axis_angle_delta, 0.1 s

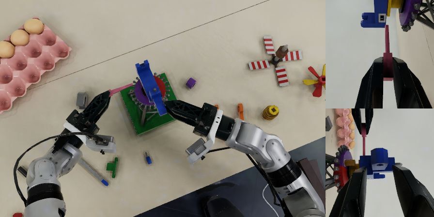R 321 -25 166, 66 75 1, 0 0 100, 29. L 395 91 140, 56 -83 -1, -1 1 -100, 10. Camera 141 53 829, 26 -9 -96, -33 -94 0

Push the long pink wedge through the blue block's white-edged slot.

right position: 0.0 0.0 0.0; rotation: 0.93 -0.36 -0.04 0.1; gripper: 2.8
left position: 0.4 -0.7 0.6; rotation: -0.69 -0.70 0.18 0.7; gripper: 0.0
